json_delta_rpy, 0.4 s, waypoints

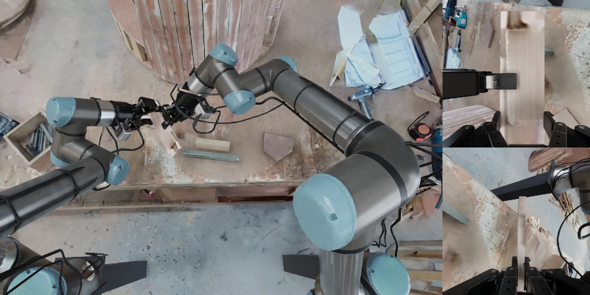R 478 148 176, -32 63 -71, -32 63 71, 10. L 519 189 166, 32 -63 -71, -31 63 -71, 64. Camera 78 0 985, 36 -3 -93, -4 -100 2

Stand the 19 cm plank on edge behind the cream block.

{"right": {"position": {"x": 0.1, "y": 0.1, "z": 0.1}, "rotation": {"roll": 0.1, "pitch": 0.0, "yaw": -0.1}, "grip": 0.00}, "left": {"position": {"x": 0.1, "y": 0.2, "z": 0.0}, "grip": 1.00}}
